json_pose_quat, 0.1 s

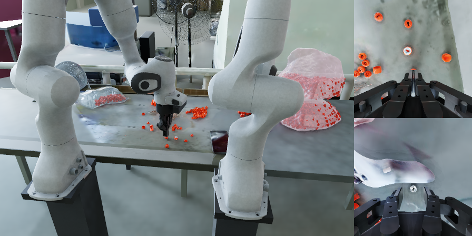R 393 -407 37, 0 0 -100, -96 27 0, 36. L 261 -15 31, 0 0 -100, -97 26 0, 1. Camera -701 -175 666, 86 10 -50, 12 -99 0
{"right": {"position": [0.393, -0.407, 0.037], "rotation": [0.001, 0.606, -0.796, 0.002], "gripper": 0.036}, "left": {"position": [0.261, -0.015, 0.031], "rotation": [0.001, 0.609, -0.793, 0.002], "gripper": 0.001}}

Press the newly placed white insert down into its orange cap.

{"right": {"rotation": [0.000, 0.606, -0.796, 0.003]}, "left": {"position": [0.261, -0.014, 0.034], "rotation": [0.000, 0.606, -0.795, 0.001], "gripper": 0.000}}
